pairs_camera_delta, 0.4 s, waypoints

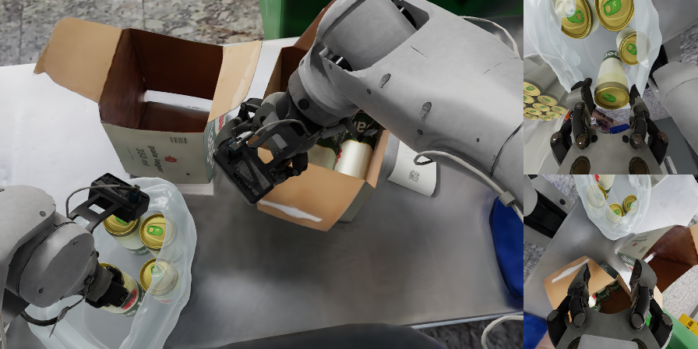R -22 -15 682, -55 47 69, -64 -77 2, 73. L -210 148 692, 0 34 94, 88 45 -17, 61. Camera 912, 0 -35 -94

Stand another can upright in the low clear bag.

R: position x=+17 y=-16 z=+6 rotation rx=+2.6 ry=+2.2 rz=-4.9 grip=-1 | L: position x=-2 y=+11 z=+22 rotation rx=-0.5 ry=-0.4 rz=+0.2 grip=-29
